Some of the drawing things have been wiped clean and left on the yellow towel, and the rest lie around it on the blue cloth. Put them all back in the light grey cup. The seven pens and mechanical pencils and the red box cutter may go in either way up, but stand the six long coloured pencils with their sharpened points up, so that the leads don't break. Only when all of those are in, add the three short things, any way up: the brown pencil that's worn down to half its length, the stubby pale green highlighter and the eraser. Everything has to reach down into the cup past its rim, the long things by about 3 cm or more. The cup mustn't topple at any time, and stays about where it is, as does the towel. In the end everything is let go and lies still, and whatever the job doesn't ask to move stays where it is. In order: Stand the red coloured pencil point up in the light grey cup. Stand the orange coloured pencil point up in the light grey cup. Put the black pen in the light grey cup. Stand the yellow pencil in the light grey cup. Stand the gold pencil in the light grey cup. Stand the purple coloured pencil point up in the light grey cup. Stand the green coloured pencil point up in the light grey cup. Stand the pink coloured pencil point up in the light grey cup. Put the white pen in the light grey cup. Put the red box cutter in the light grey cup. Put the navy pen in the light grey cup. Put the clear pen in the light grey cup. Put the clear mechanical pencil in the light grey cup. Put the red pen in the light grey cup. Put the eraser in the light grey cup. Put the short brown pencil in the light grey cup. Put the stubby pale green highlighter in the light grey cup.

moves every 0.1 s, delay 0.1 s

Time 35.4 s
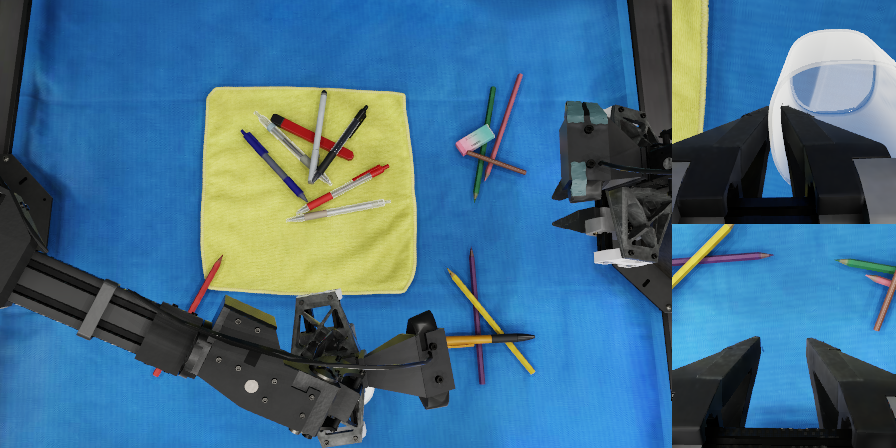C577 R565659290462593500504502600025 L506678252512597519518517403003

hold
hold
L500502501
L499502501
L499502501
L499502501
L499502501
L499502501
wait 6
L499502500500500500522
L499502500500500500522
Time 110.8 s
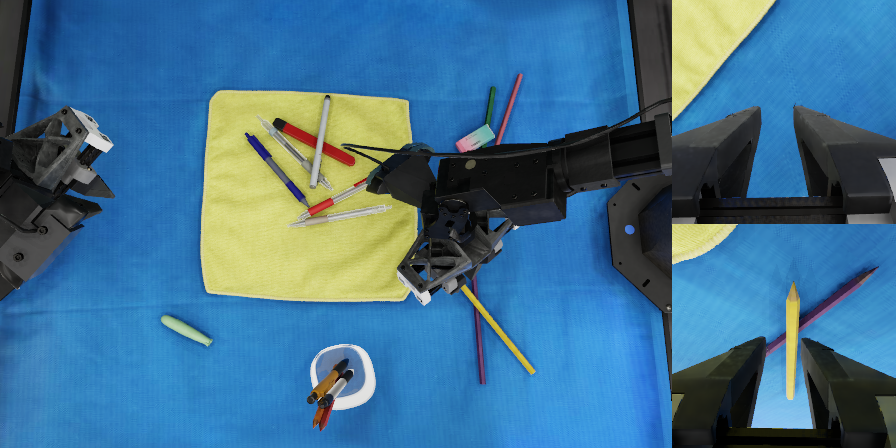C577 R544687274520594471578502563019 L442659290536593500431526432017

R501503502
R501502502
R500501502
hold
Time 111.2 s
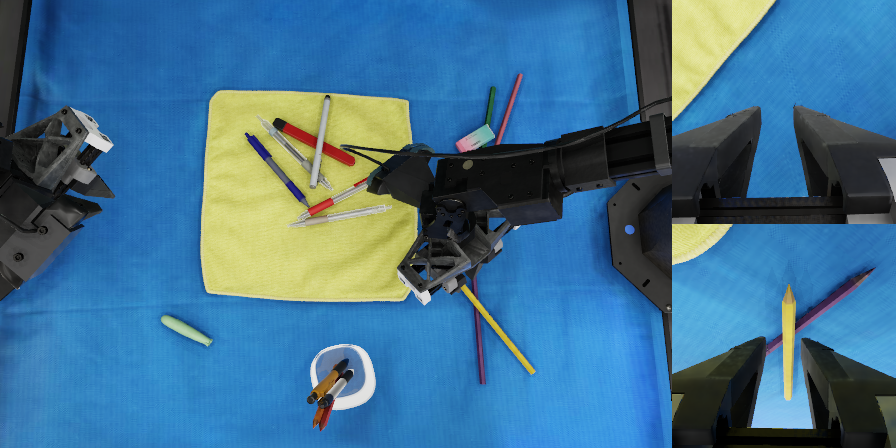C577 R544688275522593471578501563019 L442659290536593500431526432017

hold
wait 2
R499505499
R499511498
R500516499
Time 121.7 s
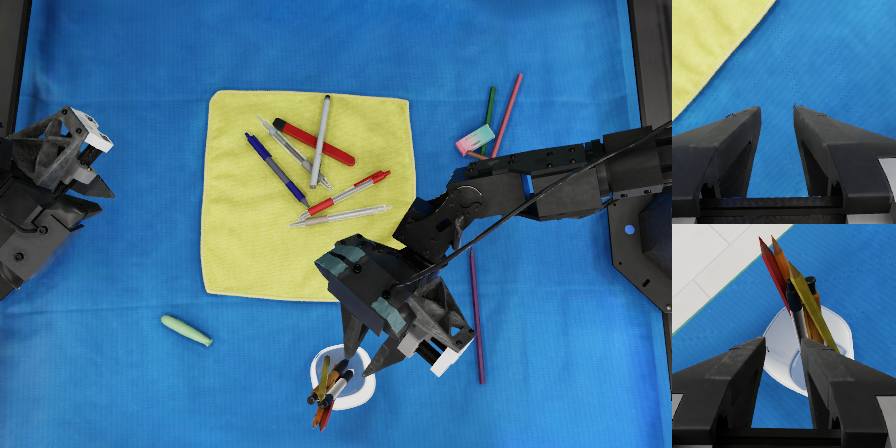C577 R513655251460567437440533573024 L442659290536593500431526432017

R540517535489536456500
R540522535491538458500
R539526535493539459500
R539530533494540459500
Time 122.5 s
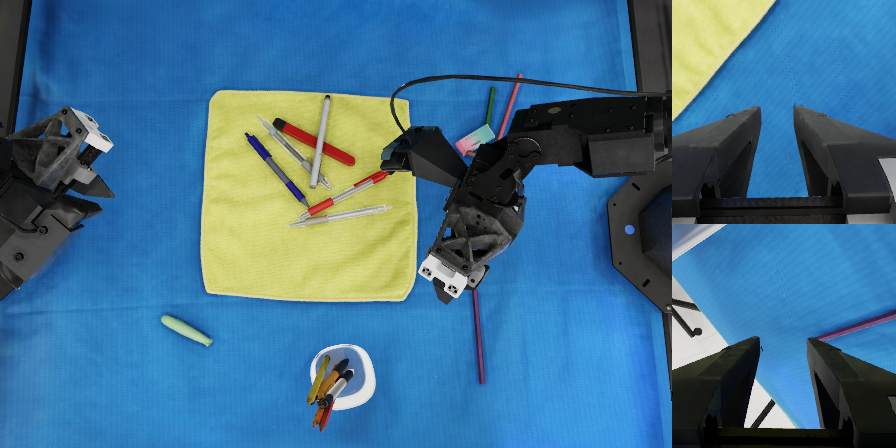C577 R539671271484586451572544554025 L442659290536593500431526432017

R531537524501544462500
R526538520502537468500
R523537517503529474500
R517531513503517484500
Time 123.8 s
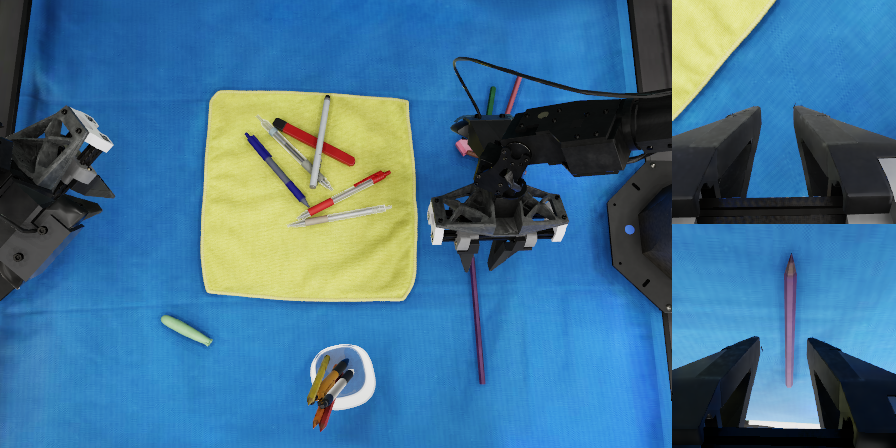C577 R550687280500591458600502503025 L442659290536593500431526432017

R501501501
hold
hold
R501506496
R501512493500499500500
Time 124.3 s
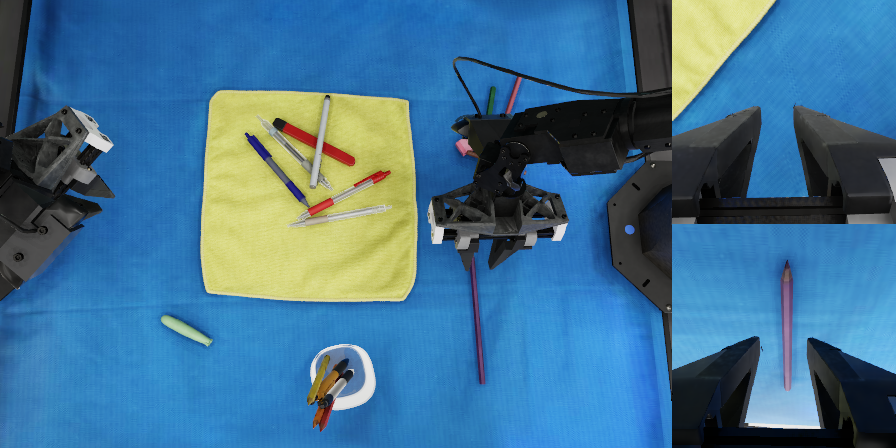C577 R550688280500591458600501503025 L442659290536593500431526432017

R500517490
R499518488
R500517489
R500515492
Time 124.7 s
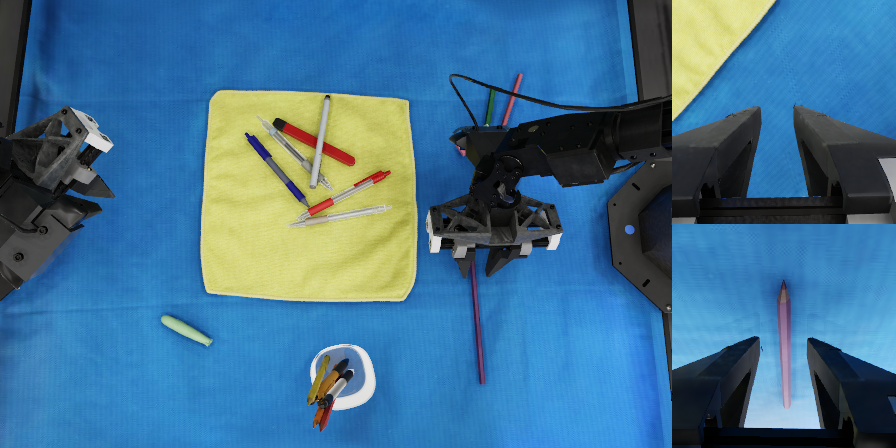C577 R550694278500591458600501503025 L442659290536593500431526432017

R500511494
R500507496
R500503496
R500501497
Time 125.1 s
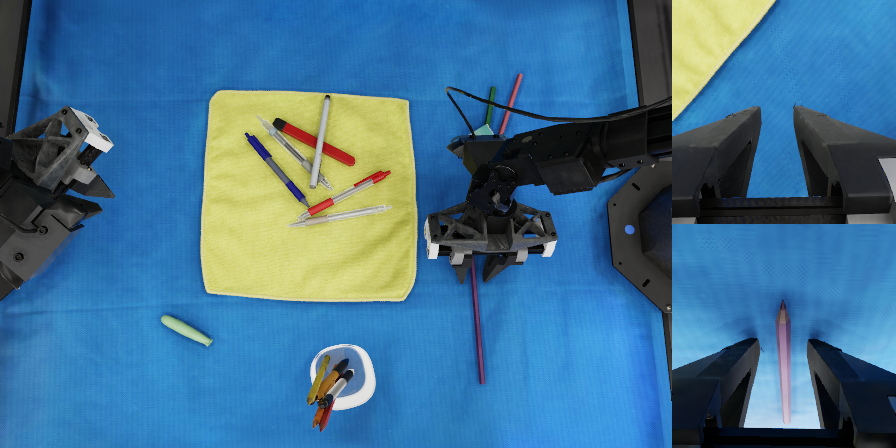C577 R550697277500591458600501503026 L442659290536593500431526432017

R500501497
R500502497
R500502497
R500501497
R500501497
R500501497
R501502497
R500501497
R500500497501498500500
R500500497501498500474
R500501497501498500474
R500501497500498500486
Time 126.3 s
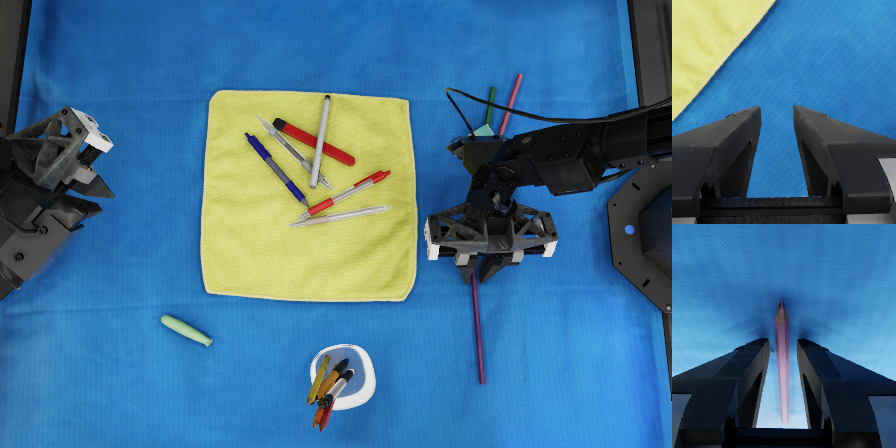C577 R550697277501591458600501504007 L442659290536593500431526432017

R499500498500499501494
R499501498500499501494
R499501498500499501494
R499501498
hold
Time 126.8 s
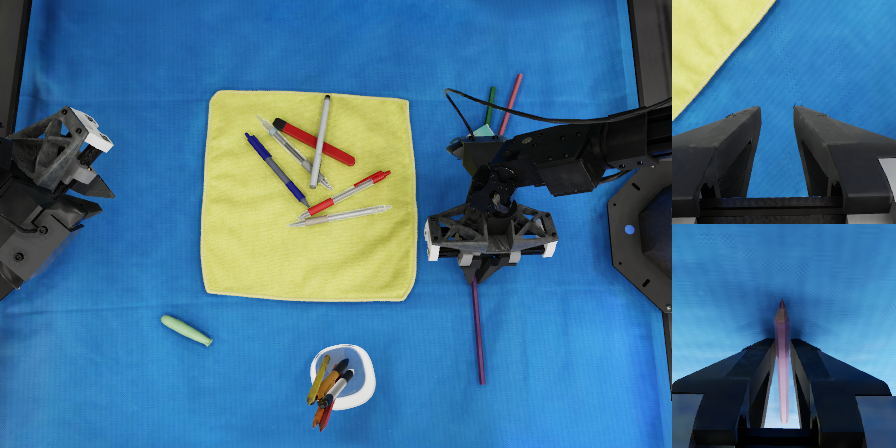C577 R550697277501591458600501504007 L442659290536593500431526432017

hold
R500501498
R500501498
R500501498
R500501498
R500501498
R499495498
R499488498
R494471494500497502494
R487456490500496504494
R477443484499483514494
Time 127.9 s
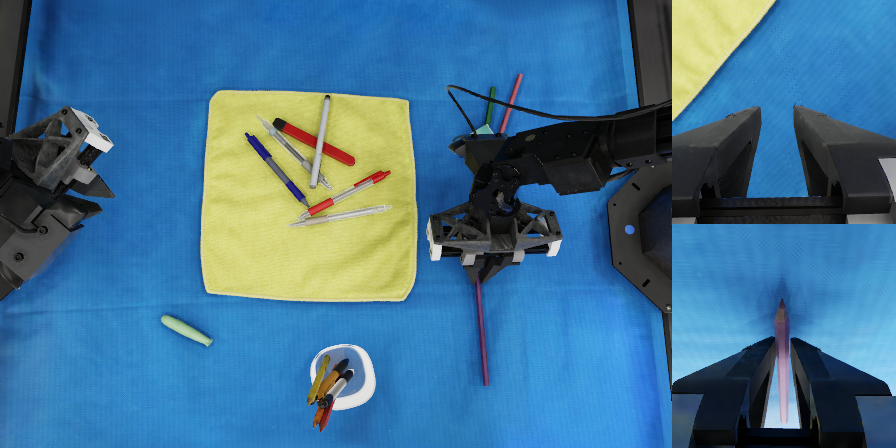C577 R550690276502591458600501505007 L442659290536593500431526432017

R471437478499471524494
R466436475499463531494
R464437473499460535494
R462439471499459536494
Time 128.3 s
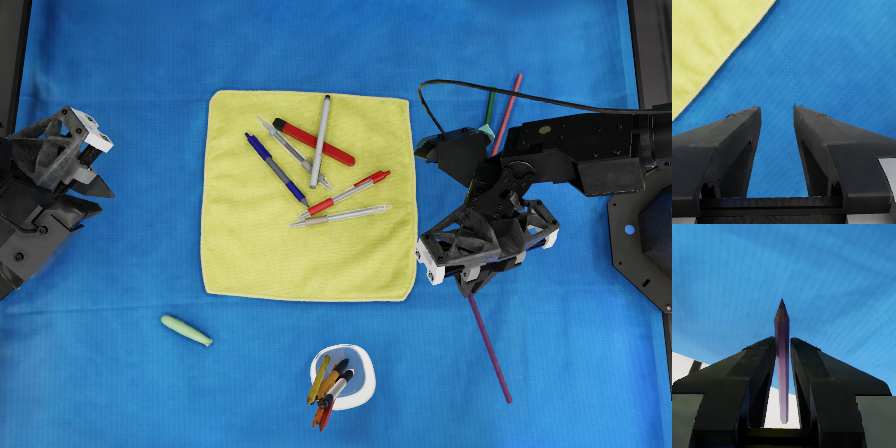C577 R540671269492589455585530543007 L442659290536593500431526432017

R460439470500460537494
R460441469501460538494
R460441468502460539494
R461443467503460541494
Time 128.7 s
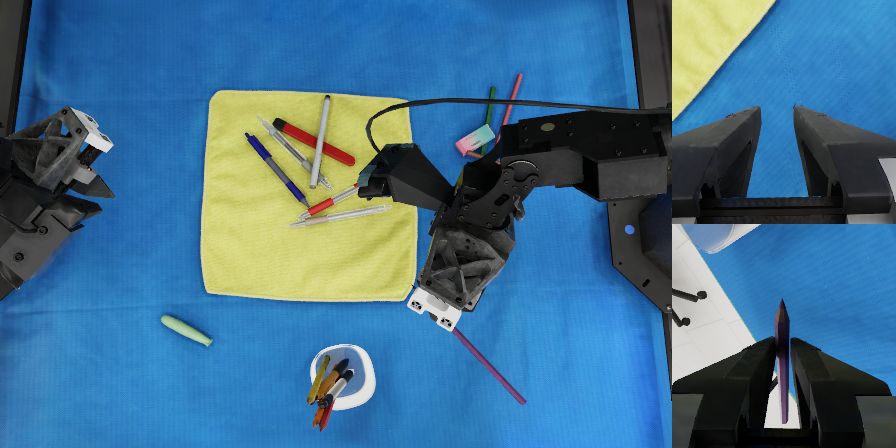C577 R528654259479583448534556575007 L442659290536593500431526432017

R462446467503460541494
R463452469505459543494
R464454470506459546494
R469460471506461547494
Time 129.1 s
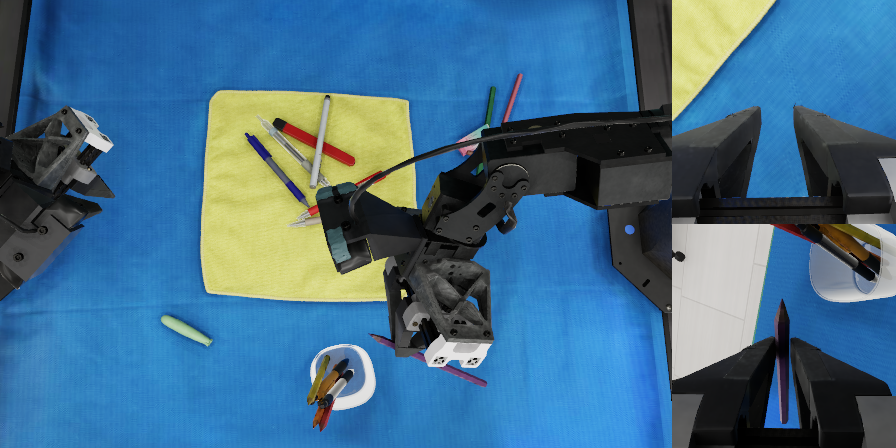C577 R516640250469573439464550579007 L442659290536593500431526432017

R472465473506462548494
R476476476505470540494
R479484478503477533494
R486493482501488519494
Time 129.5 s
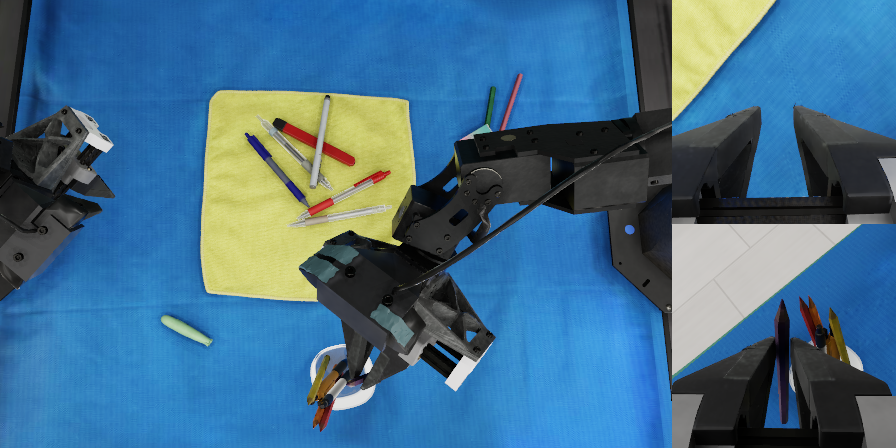C577 R509635244463561430419514556007 L442659290536593500431526432017

R492498486499495509494
R496496490498499504494
R498493492498499503494
R500493494
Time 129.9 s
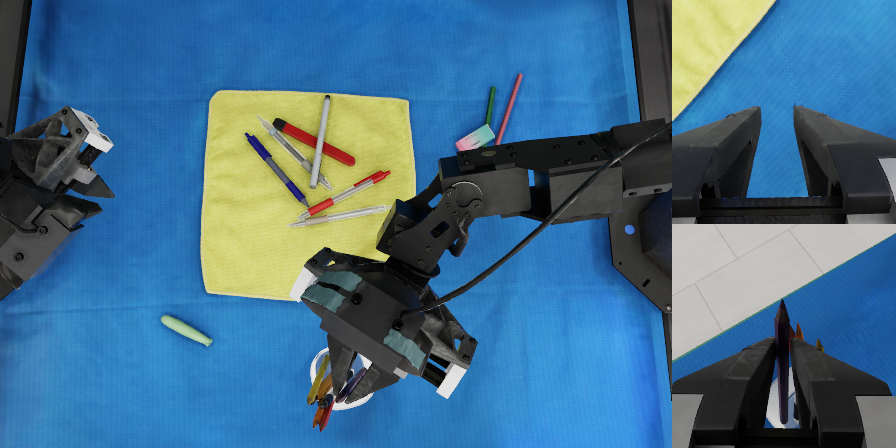C577 R506637242461559429416509553007 L442659290536593500431526432017

R500492494
R500492494
R501493494
R500493495
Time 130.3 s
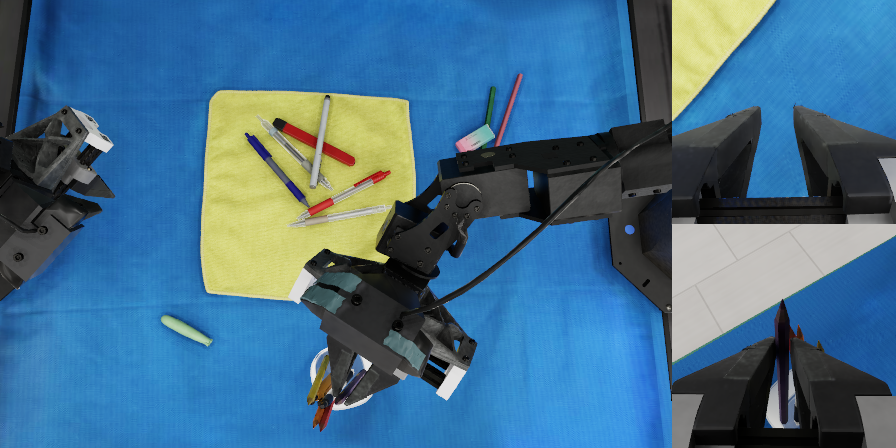C577 R507636241461559429416509553007 L442659290536593500431526432017

R500494497
R499494499
R499495500
R499496500
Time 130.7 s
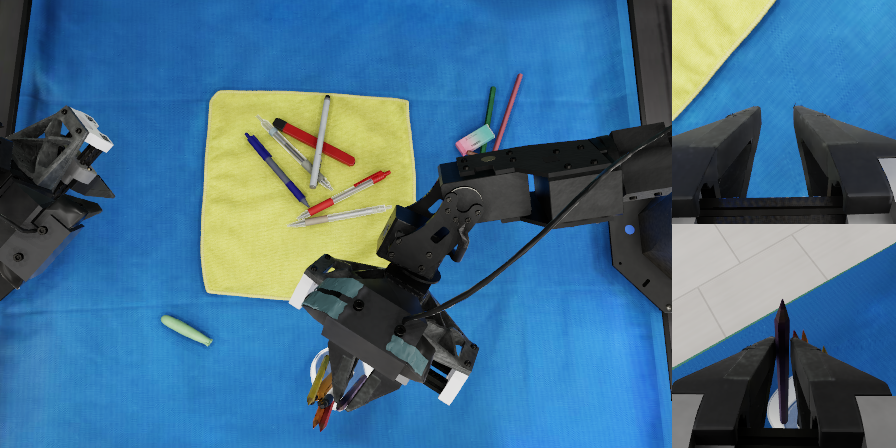C577 R507636240461558428415509553007 L442659290536593500431526432017

R499496500
R500497500
R500498500
hold
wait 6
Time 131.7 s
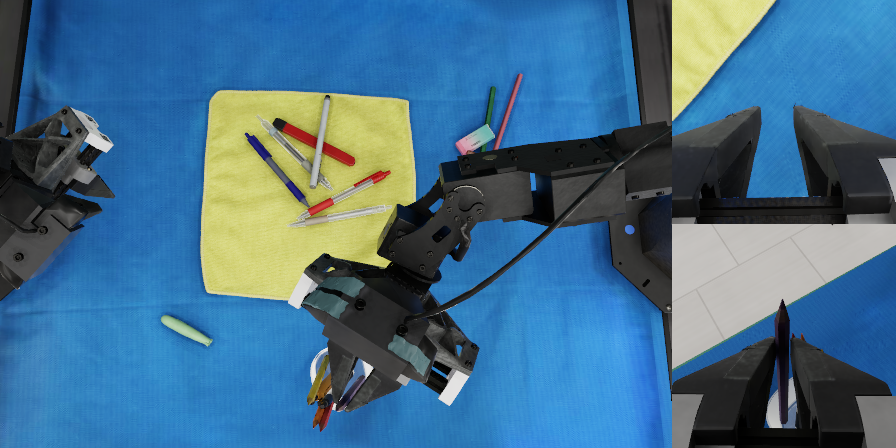C577 R506635240461558428415508553007 L442659290536593500431526432017

hold
R499503500
R499507498
R499519497500501500494
R499531497
R501541497
R501546497500501496494
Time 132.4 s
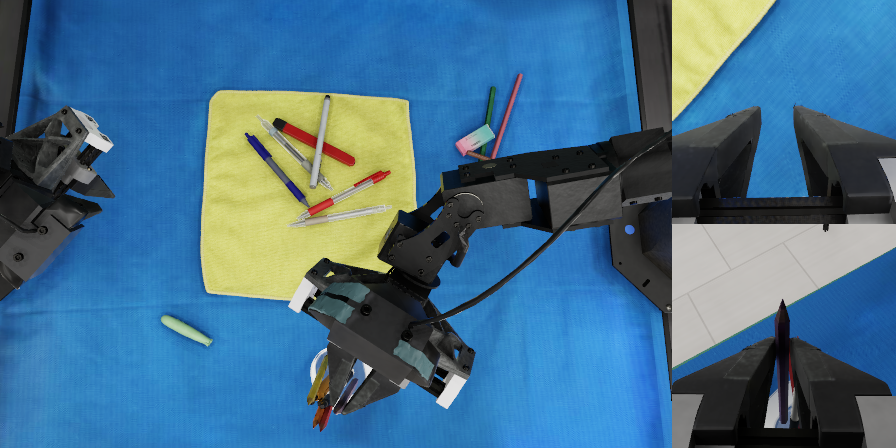C577 R506640239458556428415505553007 L442659290536593500431526432017

R501548498500501496494
R501547499500500496494
R502544499499500496494
R502540501499501496494
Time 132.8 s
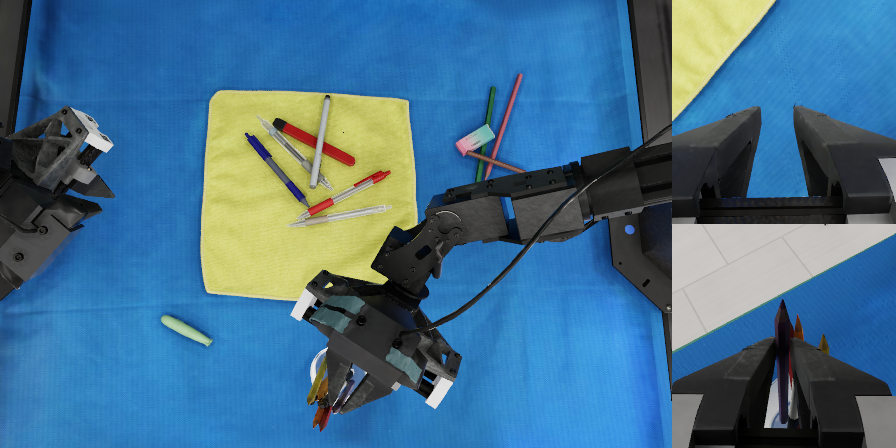C577 R506652239459556428415505553007 L442659290536593500431526432017

R502531501500501496494
R502526502500501496494
R503519502500500496494
R503516502500500496494
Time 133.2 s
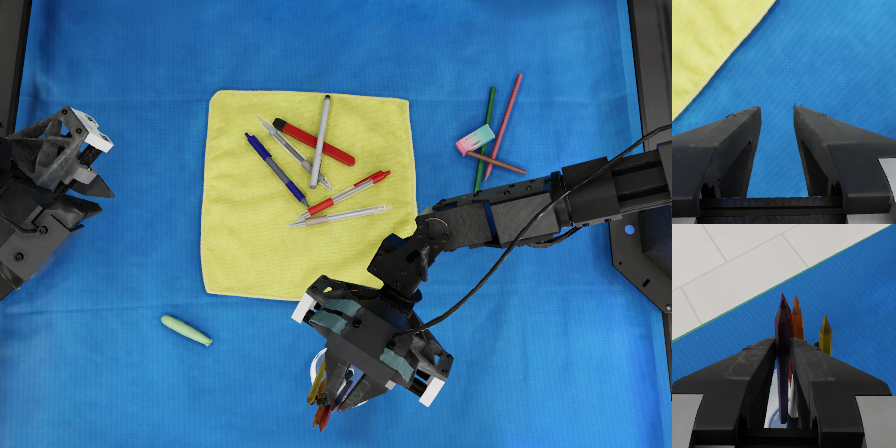C577 R505657238458556428415505553007 L442659290536593500431526432017

R504514501500500496494
R504514501501500497494
R503514502501500497494
R504513502501500496494
R503509501
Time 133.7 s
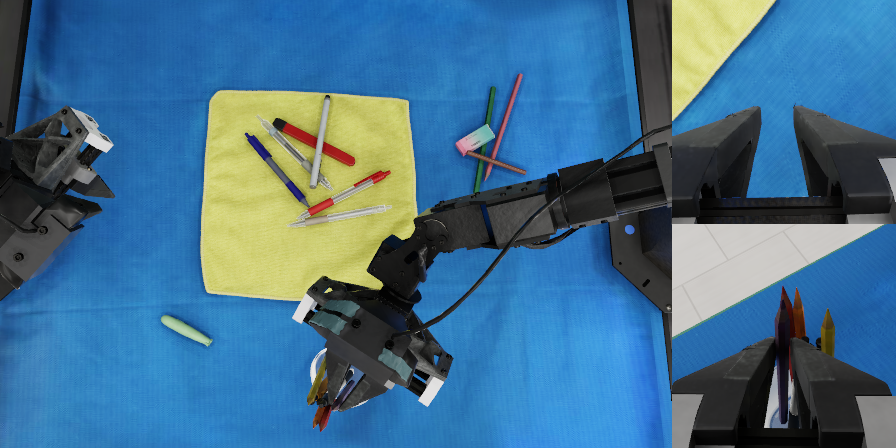C577 R506659239459557428415506553007 L442659290536593500431526432017

R502507501
R501504501
hold
hold
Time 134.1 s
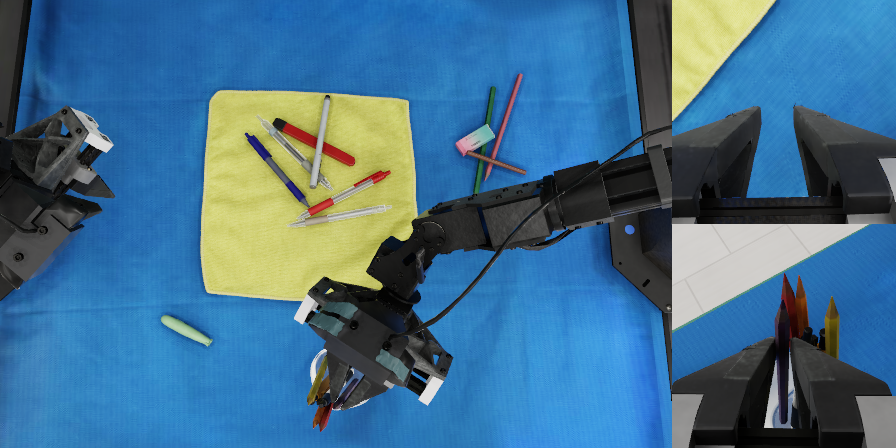C577 R506660239460558429415507553007 L442659290536593500431526432017

hold
hold
R500499500500500501514
R500499500500500500511
R500500500500500500508
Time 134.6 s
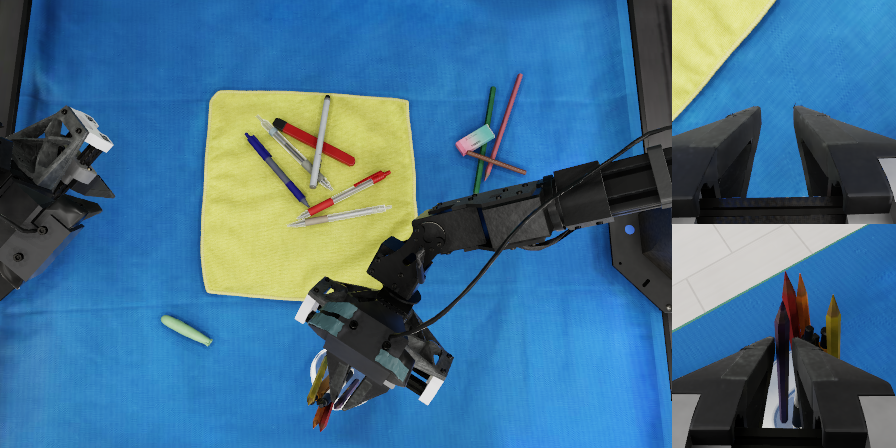C577 R506660239461558429416508553017 L442659290536593500431526432017

hold
hold
hold
R504495506
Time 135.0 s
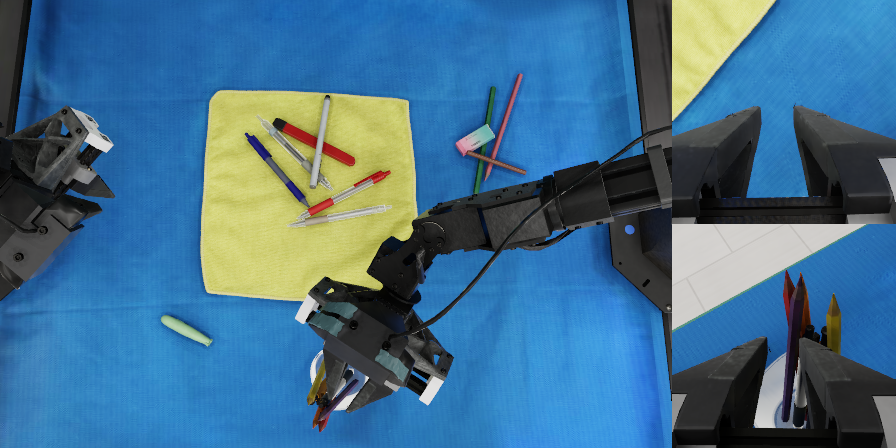C577 R506660239461558429416508553017 L442659290536593500431526432017

R507490511
R520487531507498499500
R530484549514496498500
R539491559522493496509
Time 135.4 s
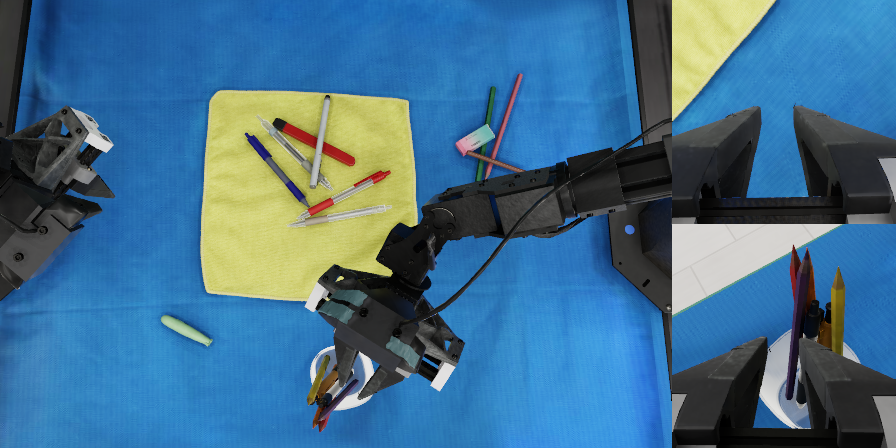C577 R512658247464564432414507551017 L442659290536593500431526432017

R542500563527492494509
R544510562528491493506
R544516562528491492500
R543522562527492492500
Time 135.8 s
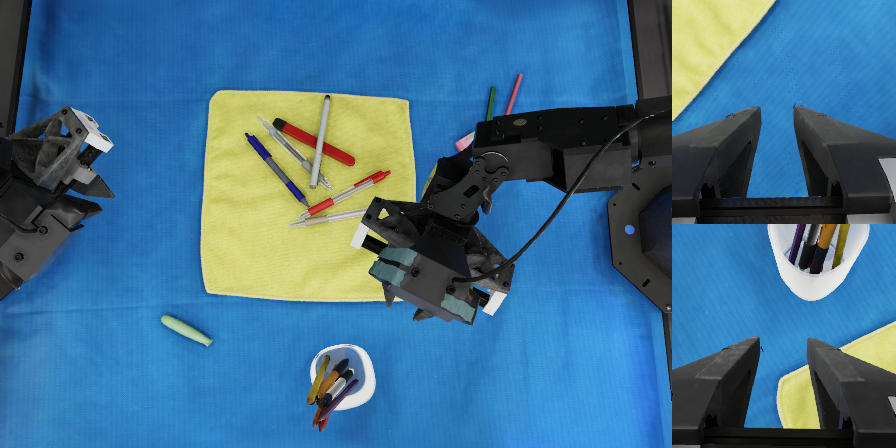C577 R527661268477585452409499542026 L442659290536593500431526432017

R542525561527492492500
R541529559527492491500
R541532558527492491500
R538536556527491490500
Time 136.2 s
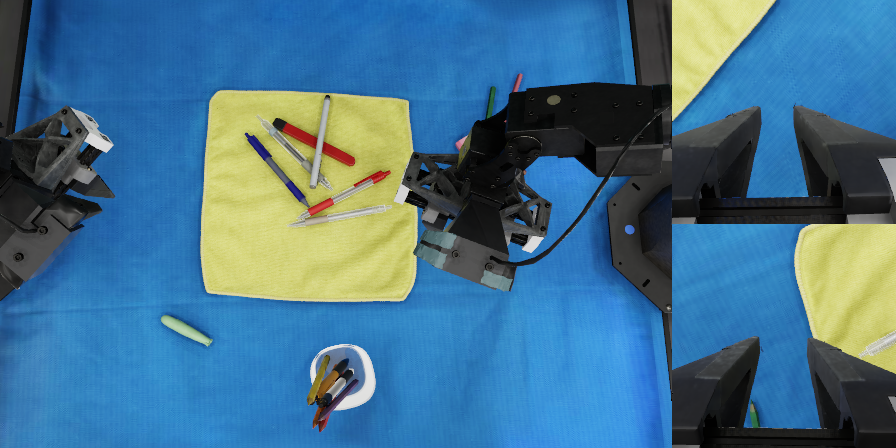C577 R541671288490597480405497532026 L442659290536593500431526432017

R536538553528490490500
R529537543524492492500
R523536534519493493500
R515528522512495495500
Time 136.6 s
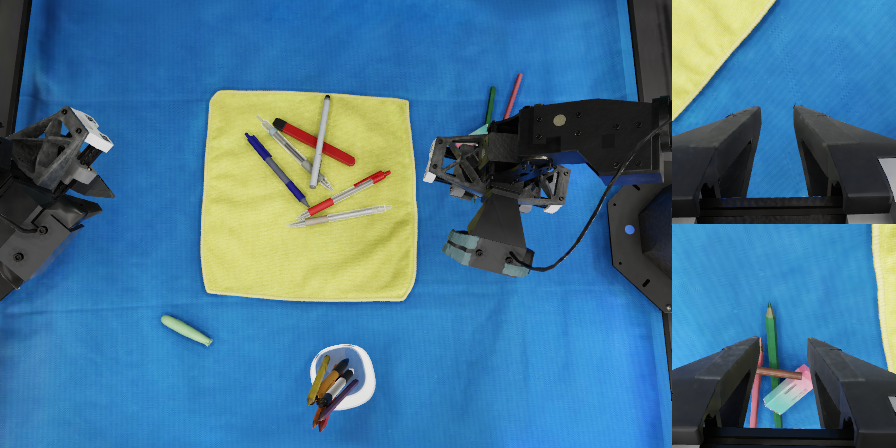C577 R552683303500600508403498522026 L442659290536593500431526432017

R509521513506497497500
R505512506503499498500
R503507504
R503504502
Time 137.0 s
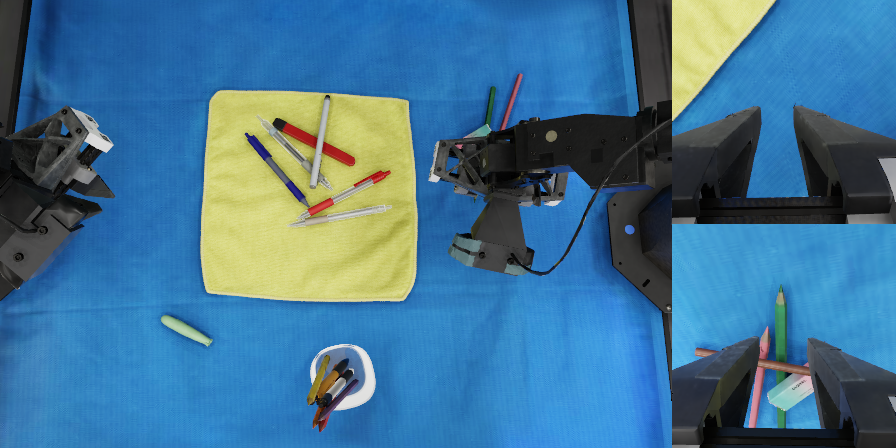C577 R553687306502599513402499520026 L442659290536593500431526432017

R503504502
R502504501
R502503501
R502502501
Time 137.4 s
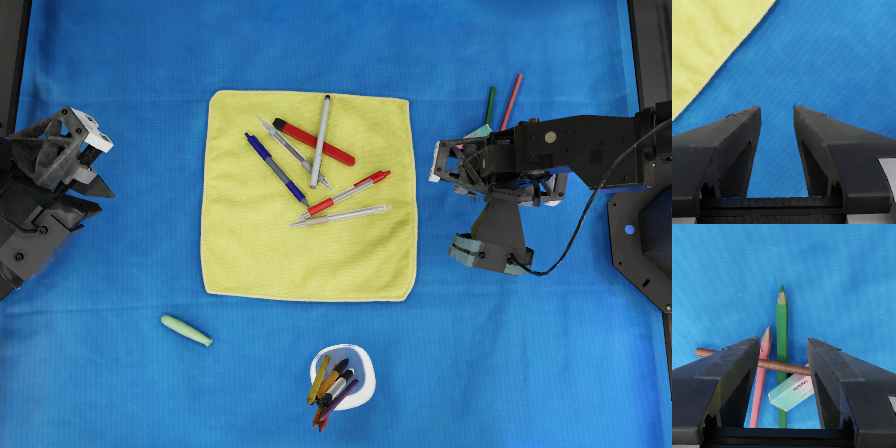C577 R554687306502599513402500520026 L442659290536593500431526432017

R501502501
hold
hold
hold
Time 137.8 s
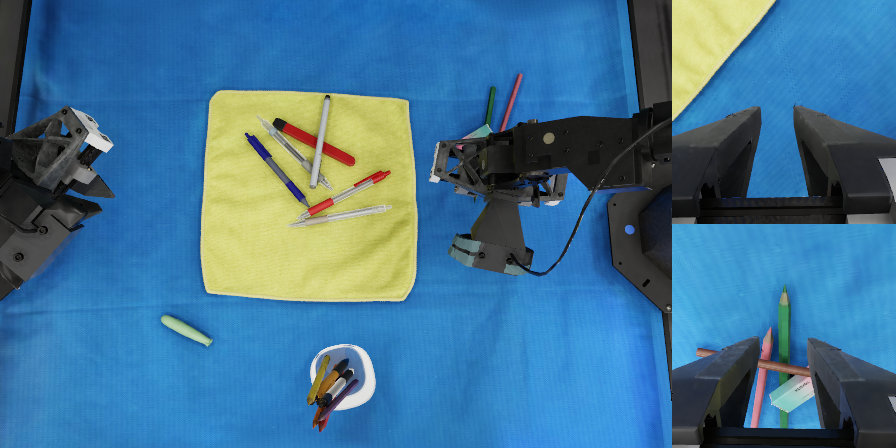C577 R554688306503599513402500520026 L442659290536593500431526432017

hold
R500506501
R500511502
R501517503
R501519504
R501518504
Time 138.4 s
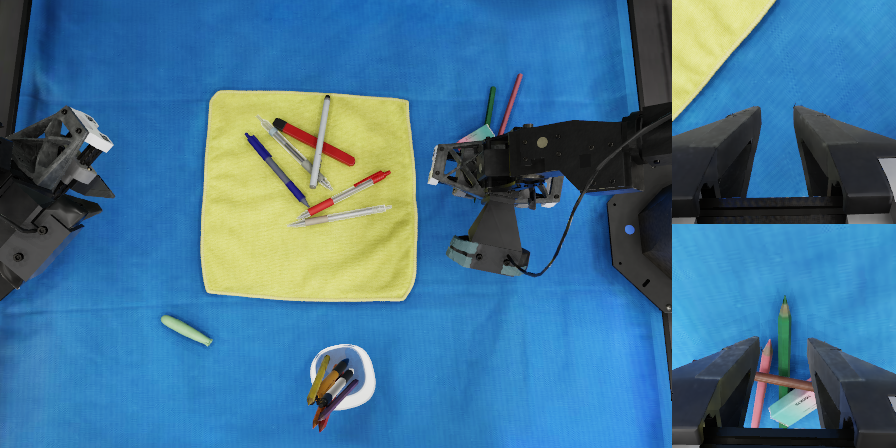C577 R554693307503599513402500519026 L442659290536593500431526432017

R500515503
R500510502
R500506501
R501503501
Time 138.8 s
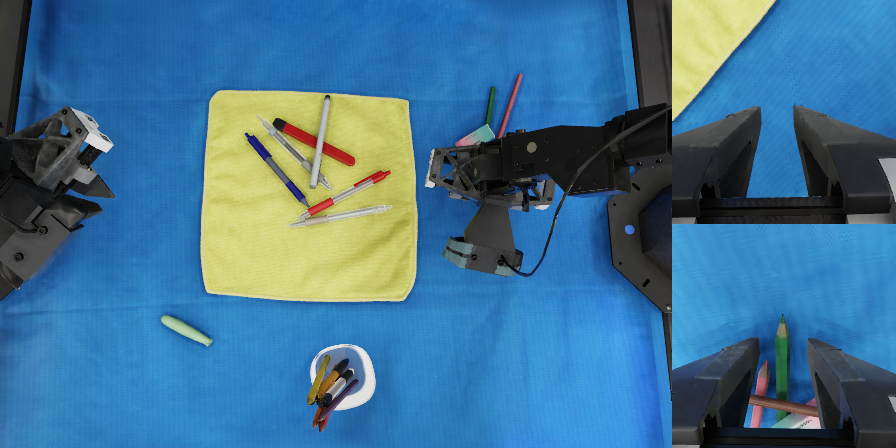C577 R554697307503599513402500519026 L442659290536593500431526432017

R501501501
hold
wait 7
R501500501499500500474
R501500501499500500474
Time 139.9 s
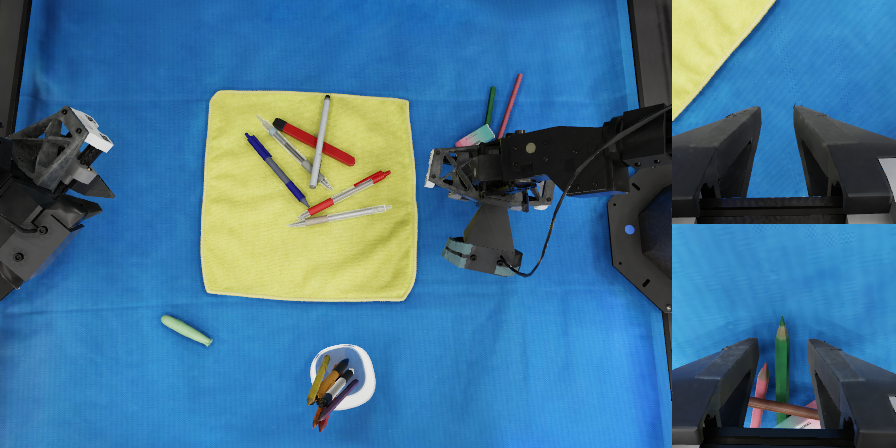C577 R554697307503599513402500520014 L442659290536593500431526432017

R501500501500500500486
R501500501500500500494
R501500501500500499494
R501500501500500499494
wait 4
R499499498
R499498496
R497497489
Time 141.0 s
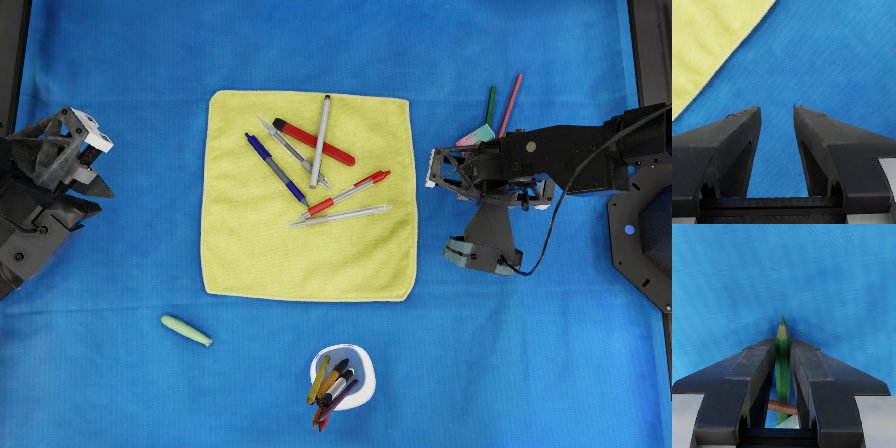C577 R554697307503599513402501520006 L442659290536593500431526432017

R495496482
R491496472499499501494
R488495465498499502494
R486494457497499502494
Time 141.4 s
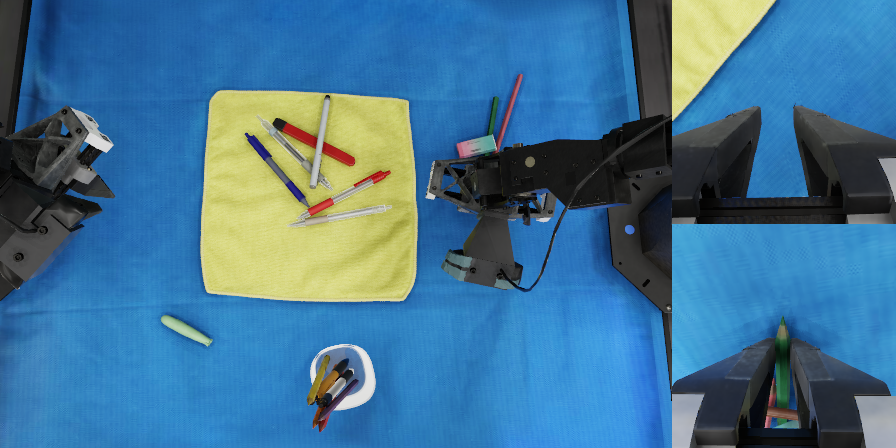C577 R554697301504599512402502520006 L442659290536593500431526432017

R485493451496499502494
R483484447495499503494
R483477446495499503494
R479458454494501503494
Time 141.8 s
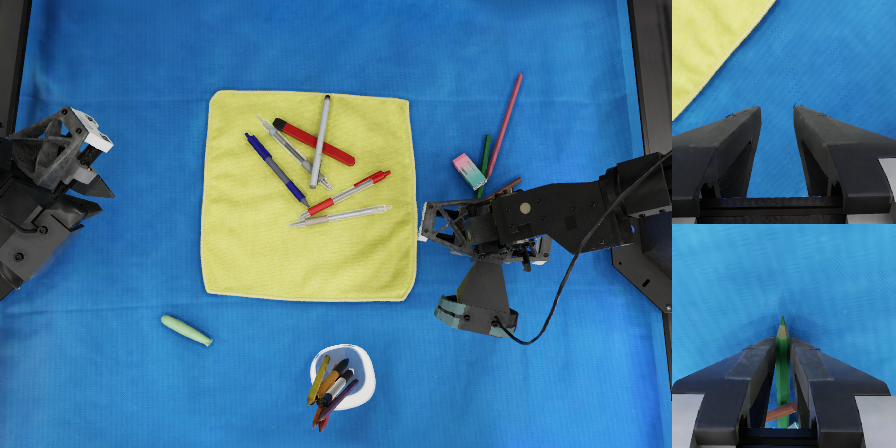C577 R550694285504600508402502520006 L442659290536593500431526432017

R476442461492502503494
R472433466485506504494
R469432466479509506494
R466433467475510507494
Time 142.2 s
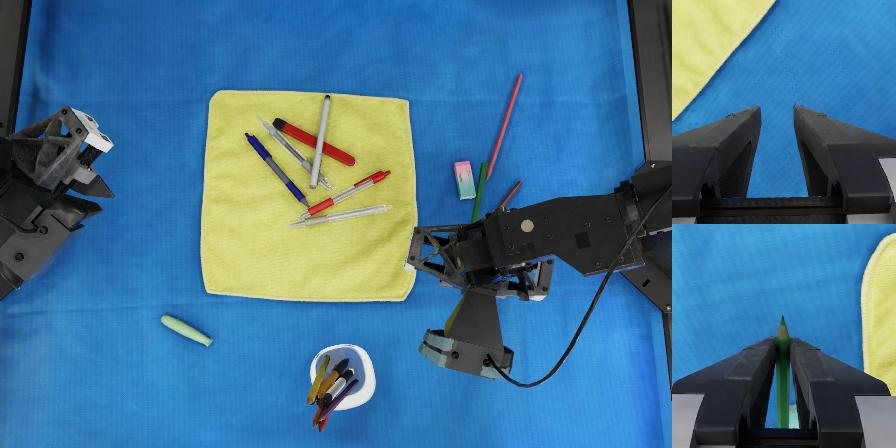C577 R543676273503600493403505526006 L442659290536593500431526432017

R465433468473510508494
R463433467472509510494
R463433467472509512494
R462433467471508514494
